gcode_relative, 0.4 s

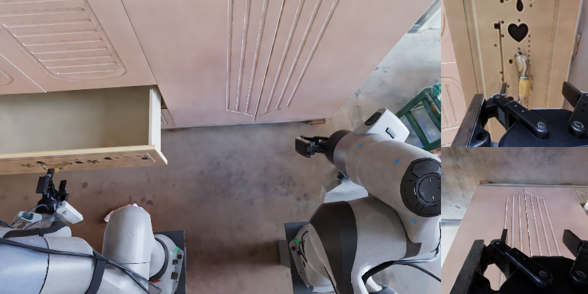R 247 -202 805, 50 1 -86, -1 100 0, 88. L 310 646 400, 96 1 -27, -27 -1 -96, 88. Camera 31 47 1445, 31 -1 -95, -7 -100 -1

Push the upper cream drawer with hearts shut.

T1 G91 G1 X0.0 Y0.0 Z0.0 A0.0 B0.0 C0.0 S87.7
T2 G91 G1 X28.5 Y-0.3 Z-0.5
